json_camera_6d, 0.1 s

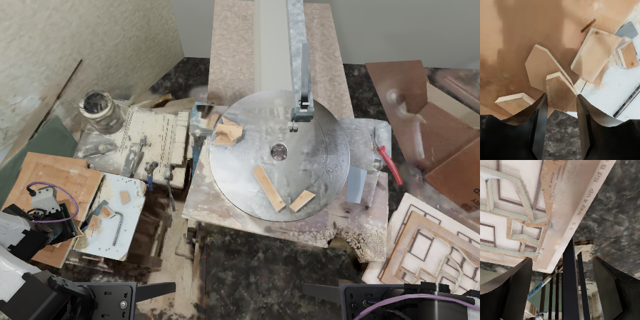R 596 412 907, 3 32 95, -23 92 -31, 70. L -516 205 1016, -13 -12 98, 95 -28 9, 33. Camera 738, 0 -32 -95
{"right": {"position": [0.596, 0.412, 0.907], "rotation": [0.972, 0.211, -0.100, -0.231, 0.922, -0.309], "gripper": 0.070}, "left": {"position": [-0.516, 0.205, 1.016], "rotation": [-0.269, -0.951, -0.153, 0.954, -0.285, 0.091], "gripper": 0.033}}

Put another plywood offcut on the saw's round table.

{"right": {"position": [0.596, 0.412, 0.907], "rotation": [0.973, 0.211, -0.098, -0.231, 0.923, -0.309], "gripper": 0.071}, "left": {"position": [-0.515, 0.206, 1.016], "rotation": [-0.277, -0.950, -0.146, 0.952, -0.292, 0.096], "gripper": 0.016}}
